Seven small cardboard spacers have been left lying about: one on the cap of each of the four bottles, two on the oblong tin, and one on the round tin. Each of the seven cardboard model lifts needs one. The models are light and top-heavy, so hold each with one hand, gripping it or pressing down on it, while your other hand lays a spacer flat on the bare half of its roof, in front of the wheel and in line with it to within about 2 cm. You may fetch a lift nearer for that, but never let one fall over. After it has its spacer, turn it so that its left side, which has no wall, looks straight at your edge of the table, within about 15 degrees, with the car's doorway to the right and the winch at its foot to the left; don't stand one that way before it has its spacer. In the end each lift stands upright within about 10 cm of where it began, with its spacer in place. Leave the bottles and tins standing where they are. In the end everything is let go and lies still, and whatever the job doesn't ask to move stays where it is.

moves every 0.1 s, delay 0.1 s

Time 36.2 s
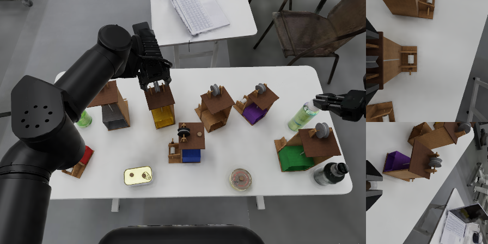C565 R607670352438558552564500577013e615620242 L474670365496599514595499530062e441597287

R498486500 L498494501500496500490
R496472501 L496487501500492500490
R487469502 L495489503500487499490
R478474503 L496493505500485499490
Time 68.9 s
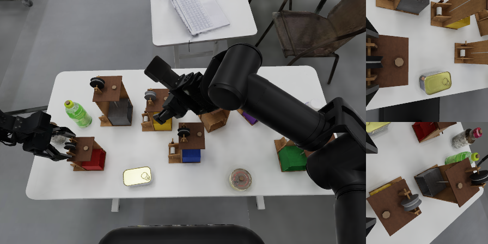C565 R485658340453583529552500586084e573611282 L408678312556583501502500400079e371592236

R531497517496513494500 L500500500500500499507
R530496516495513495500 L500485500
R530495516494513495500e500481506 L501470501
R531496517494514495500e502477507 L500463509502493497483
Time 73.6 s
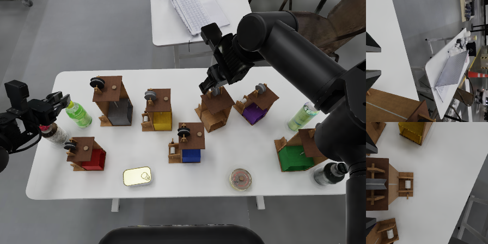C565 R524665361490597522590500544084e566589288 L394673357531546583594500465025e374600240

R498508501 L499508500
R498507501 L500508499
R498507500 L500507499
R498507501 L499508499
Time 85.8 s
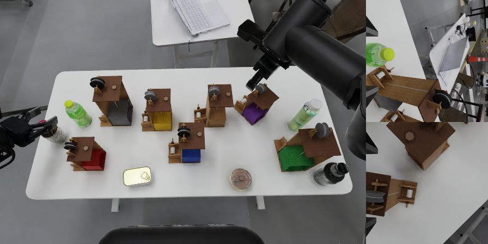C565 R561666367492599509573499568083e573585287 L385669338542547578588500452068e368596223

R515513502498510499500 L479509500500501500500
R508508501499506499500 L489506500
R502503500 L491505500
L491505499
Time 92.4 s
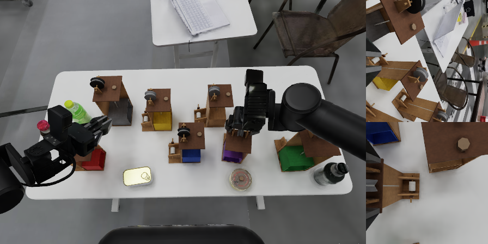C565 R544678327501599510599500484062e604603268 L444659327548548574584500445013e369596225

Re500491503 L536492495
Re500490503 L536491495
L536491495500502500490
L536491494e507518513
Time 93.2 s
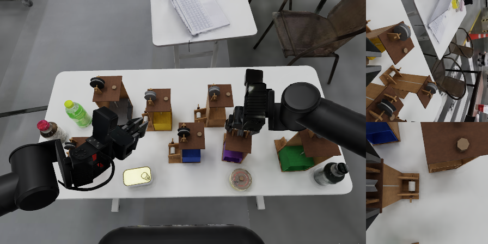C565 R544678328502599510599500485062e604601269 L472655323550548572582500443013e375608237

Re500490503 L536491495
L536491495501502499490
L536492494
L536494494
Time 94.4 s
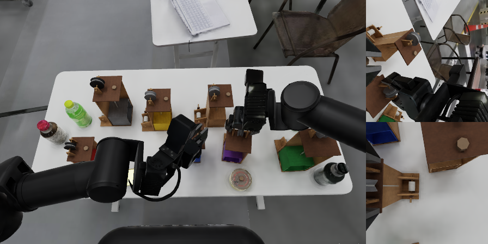C565 R544678327502599510599500484062e604597270 L515654316553546571580500440013e402629259

L530519495
L528520495
L528521494
L528522494
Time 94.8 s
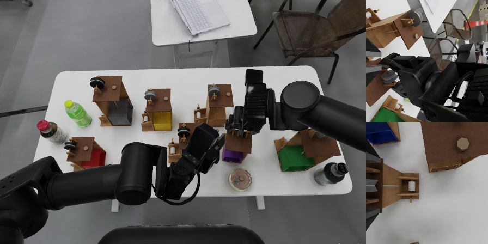C565 R544678327502599510599500485062e604597270 L527661315554546570579500439013e413635262

L528522495499501500490
L526521495
L516513497e516511495
Re499494502 L512512499e512509495
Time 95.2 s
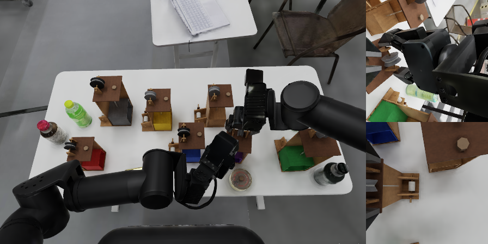C565 R544678328502599510599500484062e604597270 L537669313555547569578500437013e422640262

Re499493502 L511513503
L511513502
L508510501
L506508502
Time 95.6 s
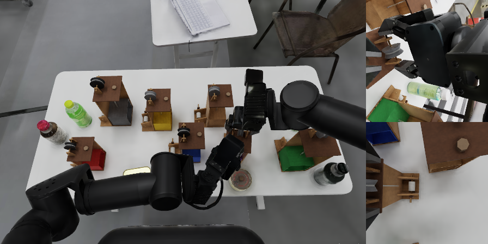C565 R544678328502599510599500484062e603596270 L541674314555547569578500438013e426642261

L504507503
L503507503
L503506503
L503504503
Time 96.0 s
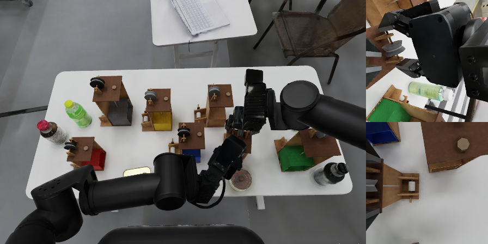C565 R544678327502599510599500485062e603595270 L542676315555547569578500438013e428643260

L502504503
L503505503
L502504502
L501501501500501500514
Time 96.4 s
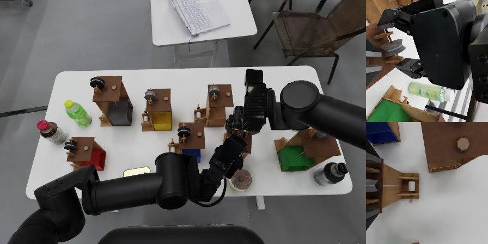C565 R544678327502599510599500485062e603595270 L543678316555547569578500438013e429643260

L500499501501501500512
L499499501501500500509
L499499501
L499499502
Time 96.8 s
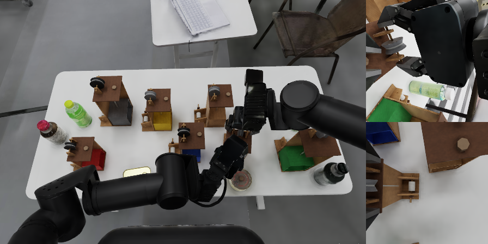C565 R544678327502599510599500485062e603595270 L544678315556547568578500437023e428643260

hold
L494488494
L489477486
R505493502500496500490 L498477479500504500540
R510486503500491500490 L506482475500507500540
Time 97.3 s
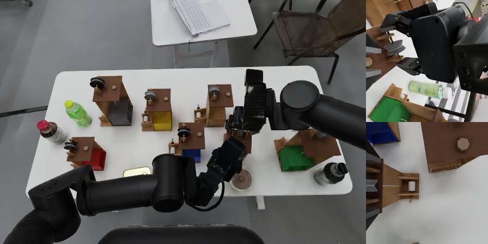C565 R544678327501600510599500488062e604595270 L541672310557547568577500436036e426642260

R517489508501488500490 L513495473500508500532
R522495510501485500490 L516507473500509500514
R523498510500483499490 L516520476500509500505
R522498511500483499490 L513528480499507500500
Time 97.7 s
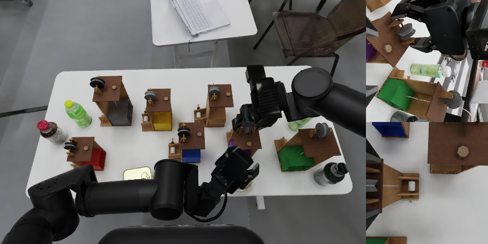C565 R551675330499599510599500511062e603592271 L547672301565546561568500427067e426643260

R519498512500483500490 L508534484499505501500
R517498513500482500490 L506535488499503501500
R515496514501482500490 L503538493
R513496514501482500490 L502538495e505513484
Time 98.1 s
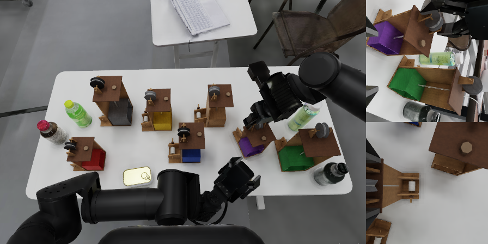C565 R559676334496600509593500538062e600590274 L550686297567547557565500424067e428646257

R511497514500482500490 L500538496e505513483
R508497514500482500490 L500538496
R507496514500482501490 L500523498
R507498513500481500490 L500509497
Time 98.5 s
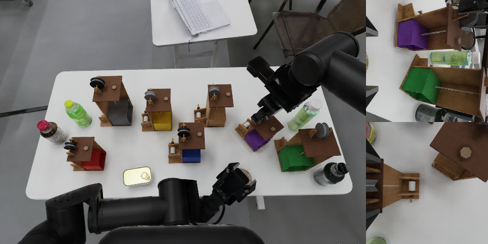C565 R563675340493599508579501562062e598587276 L549699296567548557565500424067e430649252

R507499514501481499490 L502499498
R506499515500481500490 L502499498
R506499516500481500490
R505499517500482499490
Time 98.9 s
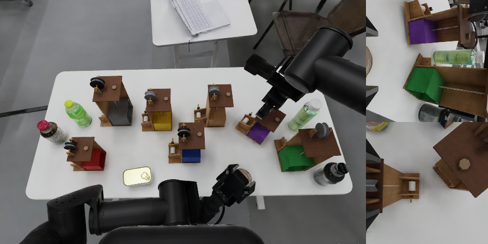C565 R565675347490599506557501582062e596584277 L550699296567548557565500424067e430650252

R504499518500482499490
R503499519501482499490
R502499520501482499490
R500500520500482499490
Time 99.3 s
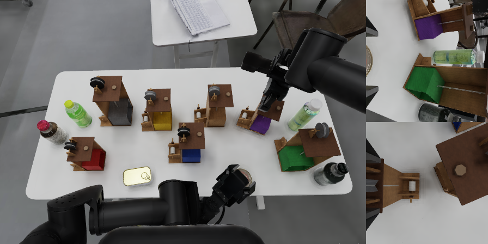C565 R565675354490599503533500595062e591583280 L550699296567548557565500424067e431650252

R499500521500482500490
R498502521500482500490e481517509
R498504521500484499490
R494507519500486500490
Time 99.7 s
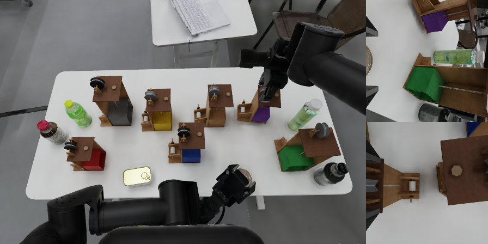C565 R564675363490599500506500600062e584588283 L550699296567548557565500424067e431650252

R496510511500492500490
R499512504
R501508501500500500524
R500502500500500500524
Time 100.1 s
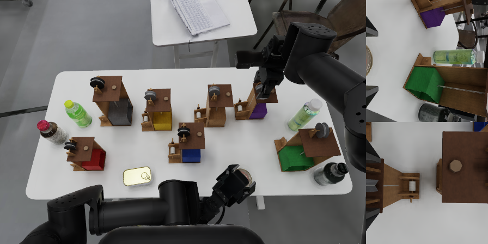C565 R563678366490599500498500600063e578593285 L550699296567548557565500424067e431650252

R500500500500500500521
R500500500500500500507
hold
hold
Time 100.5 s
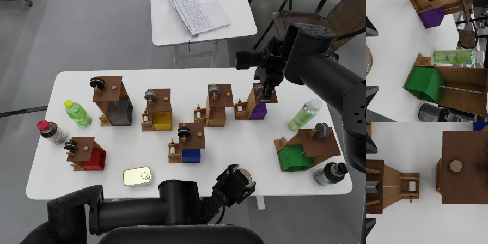C565 R563678366490599500498500600085e579592285 L550699296567548557565500424067e431650252

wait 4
R501486500500501500500
R501472499
R507467494501508501500
R512471487501514501500
R516479481500517501500
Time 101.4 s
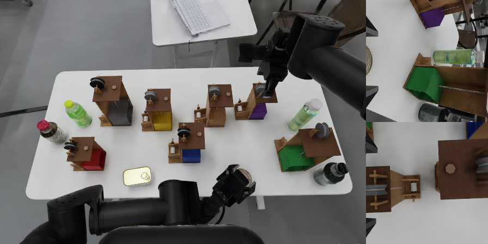C565 R565668363489599501509500600085e586585282 L550699296567548557565500424067e431650252

R515484480501518502500
R516486479501518502500e530491481
R515486479501518502500
R513487480501518502500
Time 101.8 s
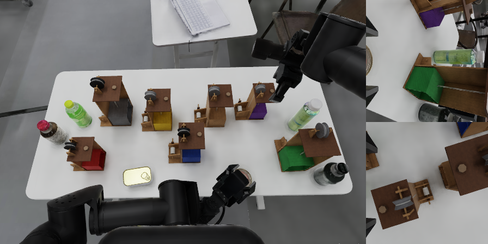C565 R572663354488599505537500593085e597579276 L550699296567548557565500424067e431650252

R514487479500518501500
R515487480501518501500
R515487480501518502500
R516487479501519502500
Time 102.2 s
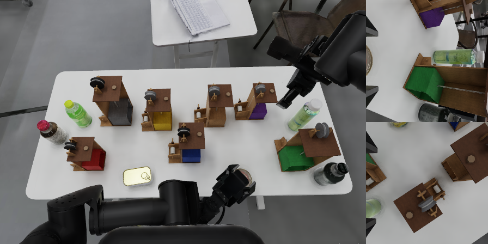C565 R578658346488599508560500580085e605578269 L550699296567548557565500424067e431650252

R515487480501519501500
R515488480501518501500
R515489479502518502500
R516489479502519502500
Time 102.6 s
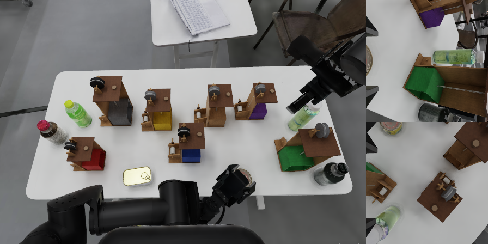C565 R584653337490599514580499560085e612579262 L550699296567548557565500424067e431650252

R516489479501519501500
R517491480501519501500
R518492480501519501500
R519496480501518501500
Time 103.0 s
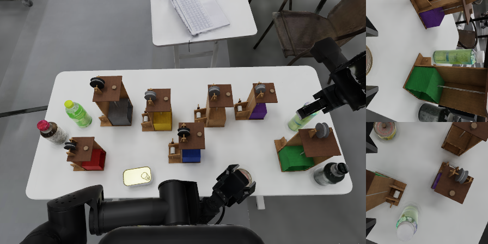C565 R590649328493598517593500536085e618580254 L550699296567548557565500424067e431650252

R516499483501516501500e513496476
R513501486500512500500e509496481
R511502490500509499500
R507505492501507500500
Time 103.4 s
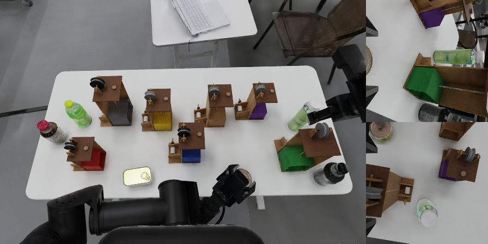C565 R595649323496598520598500518085e622580247 L550699296567548557565500424067e431650252

R506506492500506500500
R505505493500505500500
R504505494500505500500
R504506493500505500500
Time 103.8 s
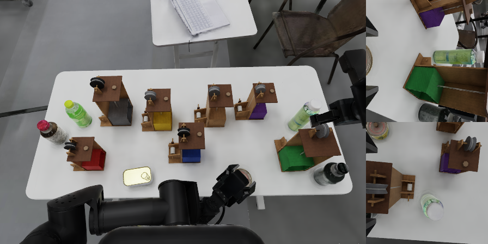C565 R597651321498598521599500510085e624581243 L550699296567548557565500424067e431650252

R504506493500505500500
R503504494500503500500
R502503497
R501501499
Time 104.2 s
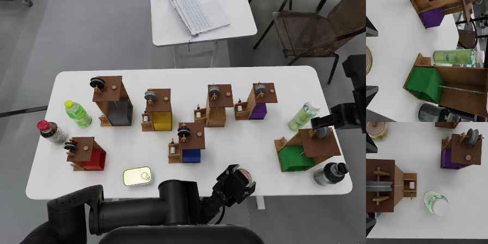C565 R598652319499598521600499506085e625582240 L550699296567548557565500424067e431650252

hold
hold
R500506500 L500505500500501500460
R501511501 L499509500500501500460
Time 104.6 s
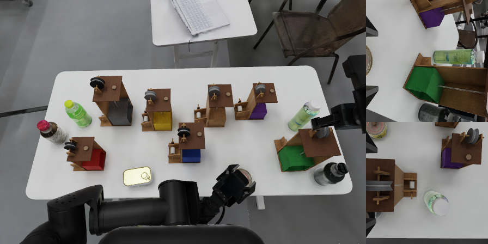C565 R599653320499598522600500506085e625582240 L550699296568547557564500423057e431650252

R500513501 L498513500500500500468
R499512501 L499513499500500500487
R499508501 L500509499
R499507501 L500508500
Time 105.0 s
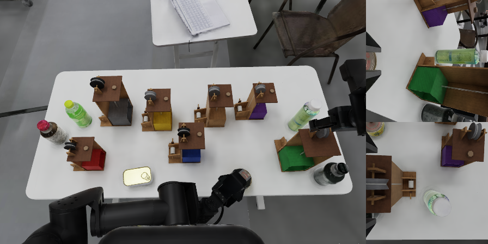C565 R599657320499598521600500506085e625583241 L550703296568547557564500423025e431651251

R499507502 L500508500
R499506501 L499508499
R499506501 L499506499
R499507501 L500507500
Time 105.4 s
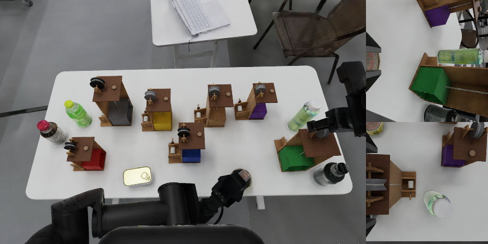C565 R599659321499598521600500506085e625584241 L550705296568547557564500423025e432651250

R499507501 L500506500
R499506501 L499505499
R499503501499500500460 L499503499500500500476
R499501500499500500460 L499502500500500500476
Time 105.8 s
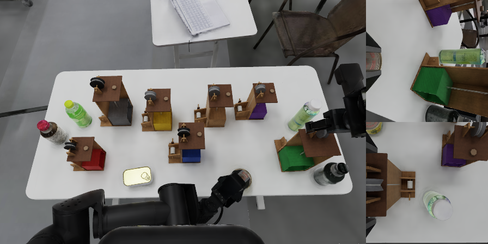C565 R599661321499598521600500506075e625584242 L550707296568547557564500423014e433651250

R499500500500500500460 L500501500500500500487
R500500500500500500460 L500501500500500500488
R500500500500500500460 L500501500500500500488
R500500500500500500460 L499501500500500501488
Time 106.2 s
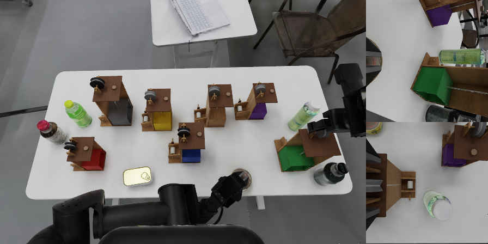C565 R599661321499598521600500506062e625584242 L550707296568547557564500423013e433651250

R494493502500503500490
R488487504500506500490
R479490507501510500490 L500488500
R473497508501512500490 L500475501
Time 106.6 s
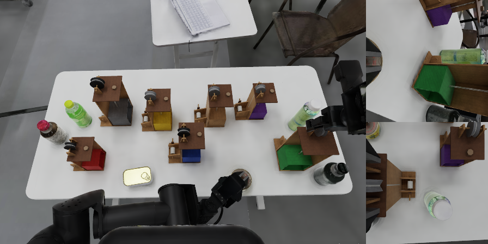C565 R594658322501598521600500495062e624584243 L550706295567548556564500423013e432651250

R471501506500512500490 L501463505
R471501506499512500490 L500460508
R479501504500508500490 L500470507
R480501503500507500490 L500471507
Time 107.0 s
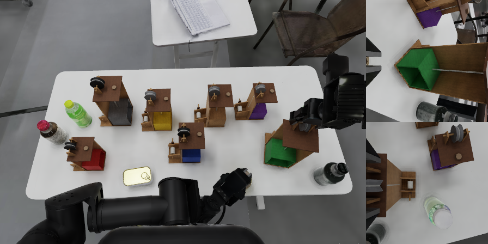C565 R584658325505598521598500479062e623584246 L550693296568547556564500423013e430648254

R478501504500511500490 L499467507500499499490e496496505
R478501504500508501490 L500466508e498496504
R478501504500508501490 L500468507
R477500505500511500490 L499466507
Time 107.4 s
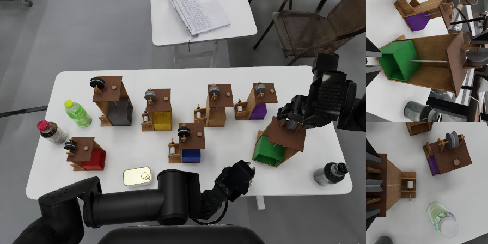C565 R577658327507598520593500464062e621585250 L550682298567548556564499424013e428646256

R477501504499508500490 L500466508501499500490
R477500504500508500490 L500466510
R475499506501511500490 L501464510501499499490
R476500504500508500490 L501465511
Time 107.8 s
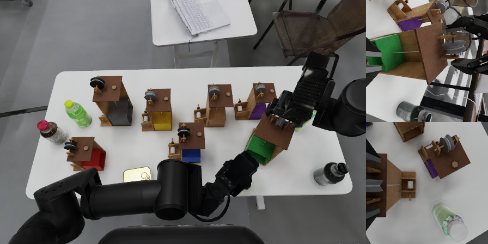C565 R567658328511598518586500449062e617586255 L550669301566548557566500425013e429643260

R481502503500506500490 L501469513501498499490
R483503504500507501490 L500467518
R486503502500505501490 L501471516
R492506501 L500480522501497500490
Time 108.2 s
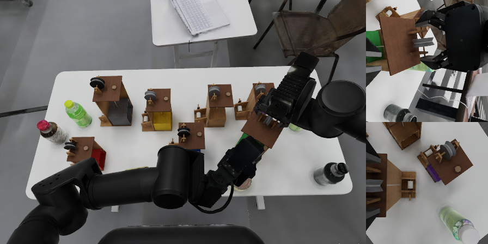C565 R561659330512598517581500441062e614587260 L550658306566547559567500426013e431640264

R496508501 L501489525501497500490
R498506500 L500493520
R500502500 L501502514501498500490
L503507512
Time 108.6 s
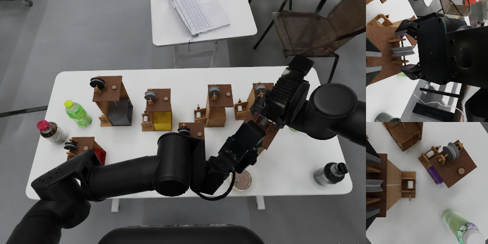C565 R560661329512598517581500442062e613588261 L550656314564547561569500428013e432638267

L504509511
L502506508
Re498494502 L502504505
Re498493503 L503504504
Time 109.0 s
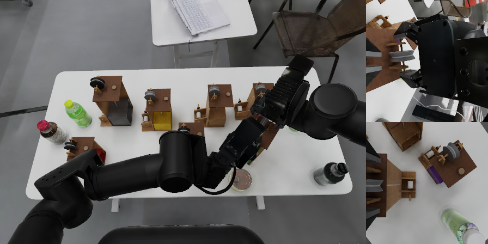C565 R560661330512598517581500441062e613587261 L551660317563547561569500428013e433638267

L504505504e502495505
L503504503e501494505
L502503504
L502504504
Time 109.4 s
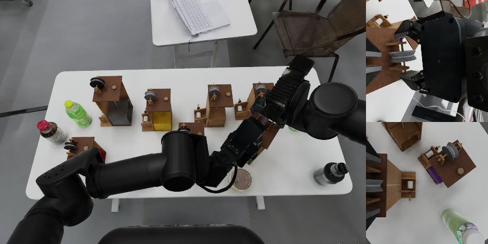C565 R560661330512598517581500441062e613586261 L552662318563547561569500428013e434637268

L502501503500499500514
L500500501500499500512
L500500500500500500509
hold
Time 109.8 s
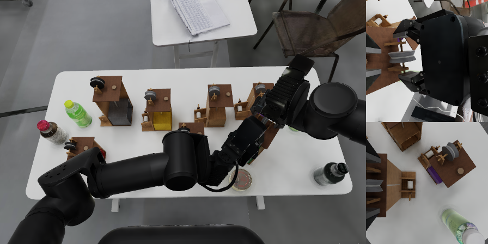C565 R560661330512598517581500441062e613586261 L553662319563547562570500428023e435637268

hold
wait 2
L493489495
L487479489
R502494501500495500490 L481476490500500499540
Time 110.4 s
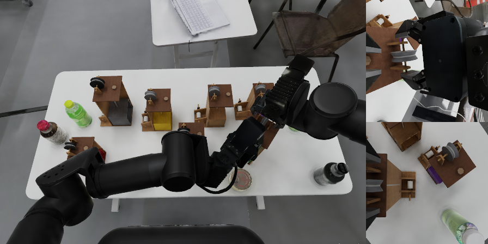C565 R560661330512598517581500441062e613585261 L550659316563548561570500428023e432636268

R504487501500491500490 L477479492500500499540
R509488504501488500490 L471485495501500500532
R511494505501485500490 L469487496501500500514
R513497504500483500490 L467489497500500500505
